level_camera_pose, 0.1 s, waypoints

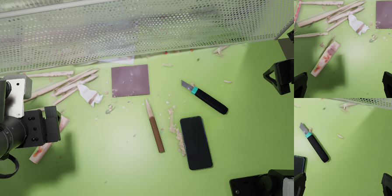R 327 456 211, -14 91 40, 95 1 31, 90. L -242 452 93, -4 90 42, 100 0 10, 90. Camera 708, 0 95 30, 100 0 0
R582614303486591540595501531090 L440613273496590542600500510090

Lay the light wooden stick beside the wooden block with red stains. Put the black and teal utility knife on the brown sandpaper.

R577618303480589541591501541090 L447616273495589545599499514090
